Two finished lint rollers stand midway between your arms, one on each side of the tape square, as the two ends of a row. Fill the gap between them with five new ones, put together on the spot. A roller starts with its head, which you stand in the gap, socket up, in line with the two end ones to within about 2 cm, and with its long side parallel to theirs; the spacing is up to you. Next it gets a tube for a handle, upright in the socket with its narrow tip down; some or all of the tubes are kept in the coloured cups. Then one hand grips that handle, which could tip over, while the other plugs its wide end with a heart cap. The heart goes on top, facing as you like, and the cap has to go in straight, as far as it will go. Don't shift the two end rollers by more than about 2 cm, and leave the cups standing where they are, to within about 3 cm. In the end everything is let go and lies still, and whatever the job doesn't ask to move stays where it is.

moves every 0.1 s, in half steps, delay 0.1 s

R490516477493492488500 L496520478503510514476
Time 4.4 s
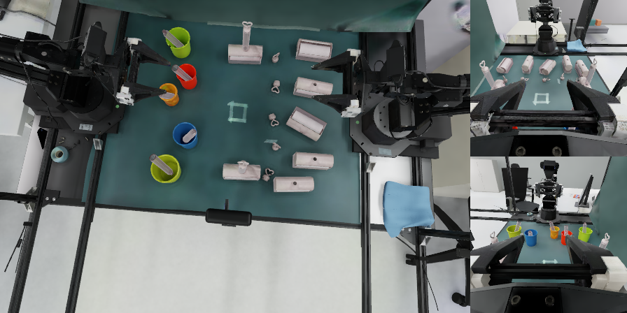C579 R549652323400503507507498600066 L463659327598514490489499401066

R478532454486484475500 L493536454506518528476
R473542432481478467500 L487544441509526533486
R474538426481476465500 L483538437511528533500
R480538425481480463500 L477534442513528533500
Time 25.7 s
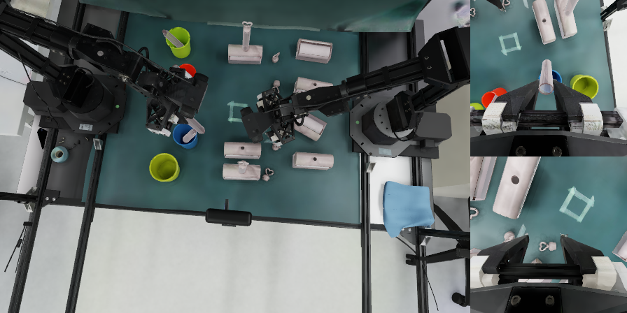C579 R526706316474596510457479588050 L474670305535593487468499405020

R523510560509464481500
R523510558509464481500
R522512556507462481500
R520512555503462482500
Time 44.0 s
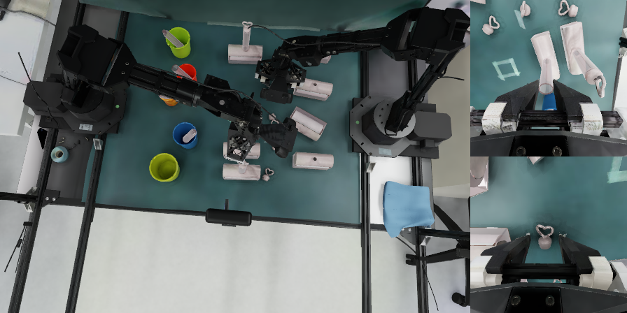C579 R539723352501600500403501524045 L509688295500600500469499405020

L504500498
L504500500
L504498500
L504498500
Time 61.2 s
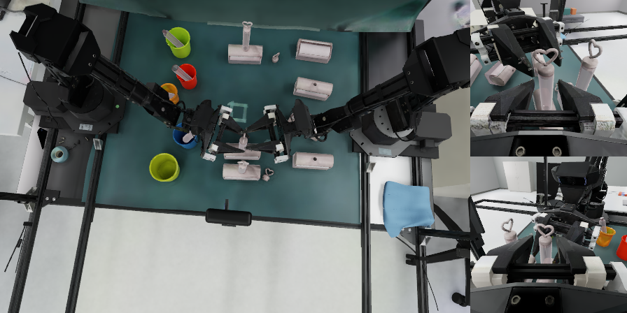C579 R509683295402501480480502598035 L512693294593518469469500405040

hold
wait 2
R530496504500498498500 L475494508
R559492506 L447484518502500502500
R577488506498496496500 L434478523504500502500
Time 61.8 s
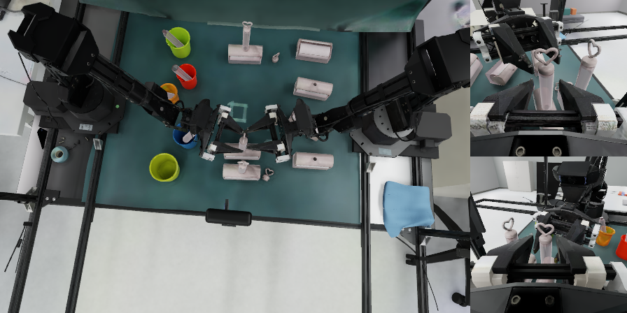C579 R513682296402502480480501598035 L508692295593518469469500405040

R575486484491488487500 L449488516516504505500
R571490460486480477500 L469504510531506508500
R547496462491484483500 L483510507525504508500
R551502456492482479500 L490512505527506510500
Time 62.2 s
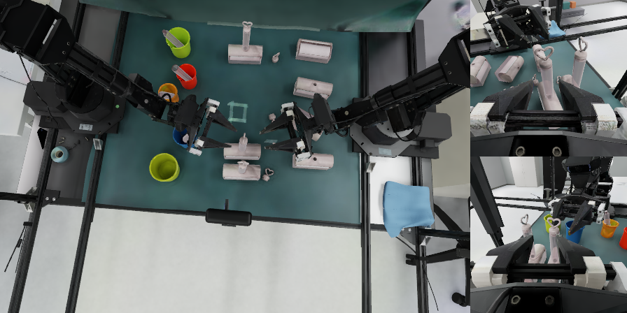C579 R523679292404508473473508596035 L502689297592523469466510406040

R561504453490480471500 L494512502533508510500
R553504460492482477500 L496510502527506508500
R562508467496486474500 L498504502527506506500
R572512472498488468500 L498500502529508508500
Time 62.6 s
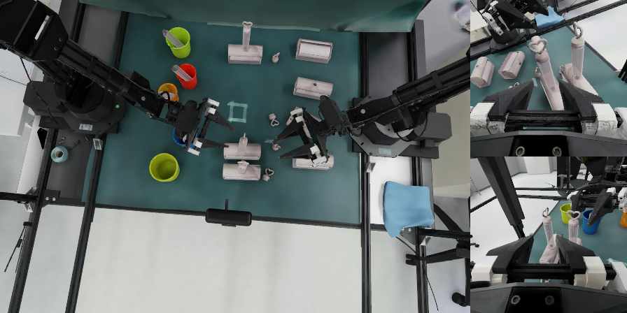C579 R531678286409519464467518593035 L501691298589533470461525411040

R568512475498488470500 L500498500527510506500
R568528477501490466500 L498498502529512508500
R571542479503492460500 L496498504535514509500
R566560473506494453500 L492496507539516509500
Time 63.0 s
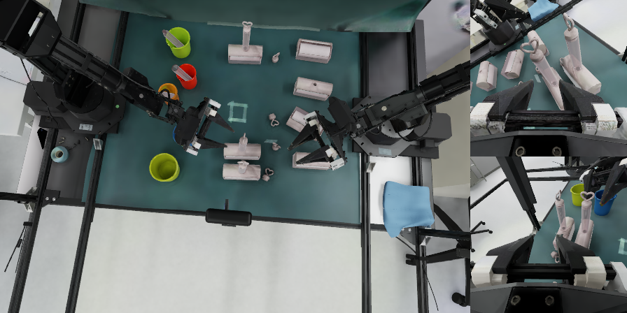C579 R543680282416536458467527590035 L500691298585543470453539421040

R558568474510496451500 L490496507541516511500
R556570476512498451500 L487494509539518511500
R553560482513502455500 L485492507537518511500
R553552490515506455500 L483490507537520511500
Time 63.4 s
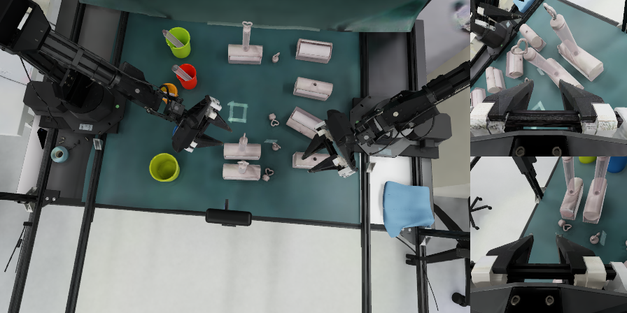C579 R553692279430560462475530592035 L497691299578556473441554440040

R554548496517508457500 L481490509535522511500
R558544504521512460500 L479488510535522513500
R559540510525516462500 L477488512535524513500
R558530520530516468500 L473486512535526513500
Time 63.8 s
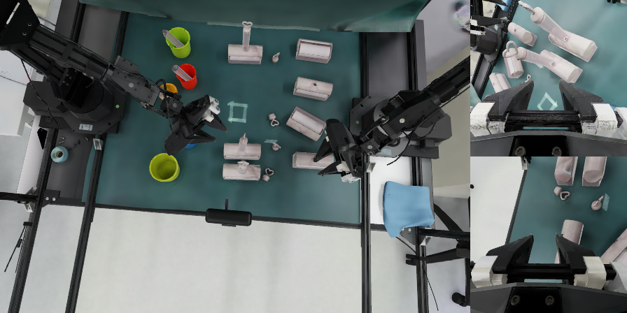C579 R564699280445579474490525596035 L493689301570567475429560463040

R554522528532518471500 L469486510533526514500
R551514536534522477500 L467484513531526514500
R549506540537524483500 L467484513529528514500
R530502528527514490500 L463484511529530516500
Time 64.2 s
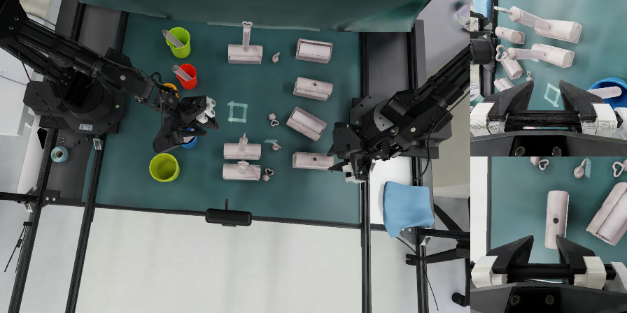C579 R573702286456590496507508599035 L487686303560577478420560490040

R511500513516506497500 L461482513527528516500
R500502504506502500500 L469488510527530516500
L479494508525532516500
L488506503525532516500
